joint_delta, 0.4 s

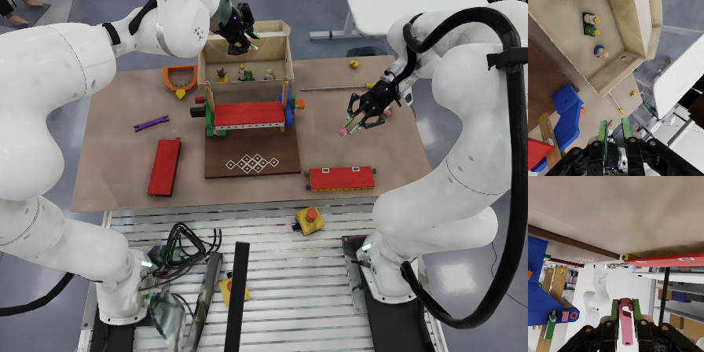R joints -12 9 -1 -130 38 85 15, 347 -316 117, -52 73 -45, -73 -65 -20, 21. L joints -17 0 -21 -113 -17 147 -88, 536 -33 300, 33 -50 -80, 81 -29 52, 20. Camera -193 -21 939, 43 -2 -90, -7 -100 -1

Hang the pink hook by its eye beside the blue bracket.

R498497501432622461542479 L500500500500500500500499
